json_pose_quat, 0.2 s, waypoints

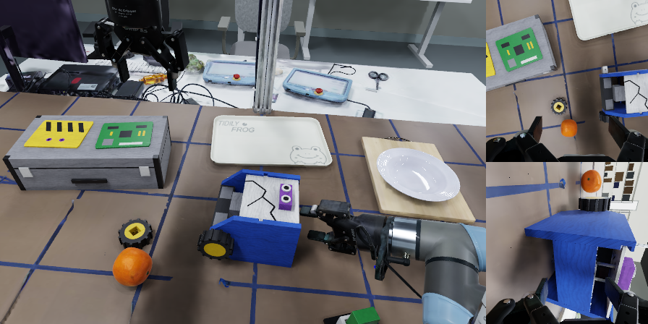R 424 -106 86, 37 86 -35, 3 36 93, 78. L 482 220 368, 8 2 -100, -16 -99 -3, 88. Camera -30 24 642, 76 3 -65, 7 -100 4
{"right": {"position": [0.424, -0.106, 0.086], "rotation": [0.146, 0.116, 0.813, 0.552], "gripper": 0.078}, "left": {"position": [0.482, 0.220, 0.368], "rotation": [0.013, -0.996, 0.082, -0.037], "gripper": 0.088}}

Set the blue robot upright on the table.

{"right": {"position": [0.434, -0.087, 0.081], "rotation": [0.141, 0.116, 0.804, 0.566]}}
